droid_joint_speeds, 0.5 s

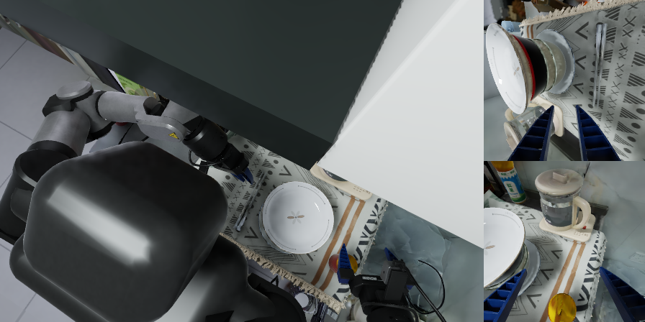R joints 47 -38 -47 -125 74 -59 34, 240 -405 202, 73 34 -60, 41 -91 -1, 102. L joints -46 45 -44 -126 -107 -68 15, 263 -48 174, -3 -64 -77, -4 77 -64, 29. Camera 89 -132 963, 26 15 -96, 50 -87 0

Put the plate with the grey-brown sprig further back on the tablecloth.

[0.00, 0.00, 0.00, 0.00, 0.00, 0.00, 0.00, 0.00, -0.41, -0.03, -0.27, -0.22, -0.18, 0.17, -0.56, 0.70]
